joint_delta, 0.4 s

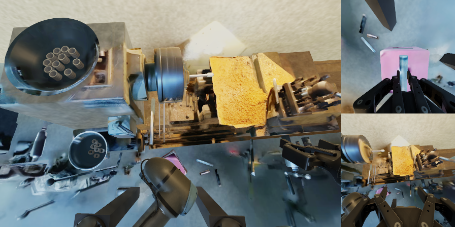R joints -74 -55 -112 -79 82 15, 376 -375 1265, 45 -3 -89, -2 -100 3, 88. L joints -134 -187 -102 20 91 104, 199 -63 338, 0 0 -100, -54 84 0, 24. Camera 343 -60 1646, 27 2 -96, 1 -100 -1

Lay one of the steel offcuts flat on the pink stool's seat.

R500500500500500500501 L503493508501500508476
